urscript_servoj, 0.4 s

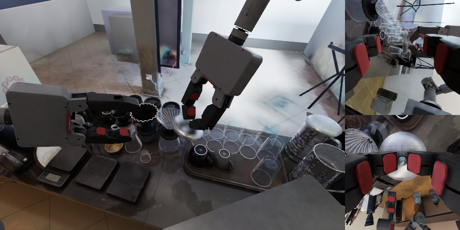R joints 50 86 84 60 22 83 73, 505 -208 286, -1 36 -93, -100 -9 -2, 3. L joints -134 -93 99 -97 -72 97 -54, 541 -6 323, 2 -94 -34, 0 -34 94, 106. Torso joints 577. Base. Head -18 42. Camera 133 -18 702, 70 -23 -67, -31 -95 0
servoj([0.8682, 1.4999, 1.4627, 1.0494, 0.3796, 1.4508, 1.2787]) # right
rq_move(249) # right
servoj([-2.3352, -1.6264, 1.7225, -1.6924, -1.2646, 1.6959, -0.9403]) # left
rq_move(0) # left
set_torso([0.577])
set_base([0.000, 0.000, 0.0000])
set_head([-0.3131, 0.7305])

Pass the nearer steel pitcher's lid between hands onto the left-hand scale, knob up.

servoj([0.7449, 1.5881, 1.5056, 0.8855, 0.4843, 1.4532, 1.4517]) # right
rq_move(255) # right
set_base([0.000, 0.000, 0.0034])
set_head([-0.3117, 0.7300])
